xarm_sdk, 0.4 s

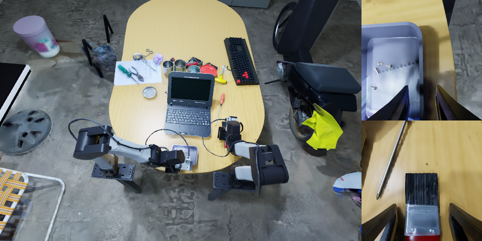R 287 -277 14, 72 0 -70, 0 -100 0, 65. L 61 -30 28, 18 -48 -86, -98 0 -21, 34. Camera -198 -31 987, 47 2 -88, 8 -100 2
right.set_servo_cartesian([286.6, -276.7, 14.1, 179.8, -45.8, 0.3])
right.set_gripper_position(559)
left.set_servo_cartesian([60.6, -30.2, 28.2, -166.2, -28.0, -96.9])
left.set_gripper_position(292)

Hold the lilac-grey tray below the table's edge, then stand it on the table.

right.set_servo_cartesian([287.0, -276.6, 59.8, 180.0, -45.9, 0.2])
right.set_gripper_position(570)
left.set_servo_cartesian([53.5, -28.8, 71.8, -166.1, -27.9, -96.8])
left.set_gripper_position(294)
